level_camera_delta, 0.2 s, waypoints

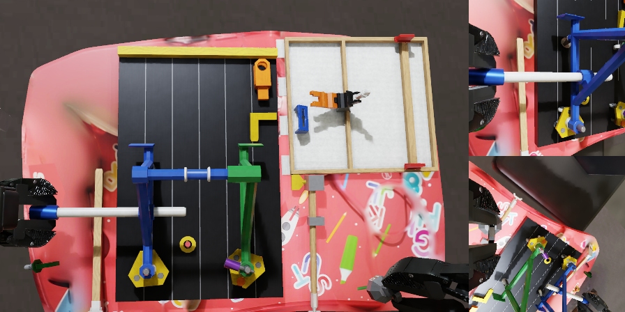R 256 634 -82, -60 80 2, -49 -38 79, 24. L -216 773 21, 49 87 0, 1 0 -100, 21. Camera 858, 8 99 14, 100 -8 0

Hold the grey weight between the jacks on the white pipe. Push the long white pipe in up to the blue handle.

R475480510500496500484 L499500500500500500482
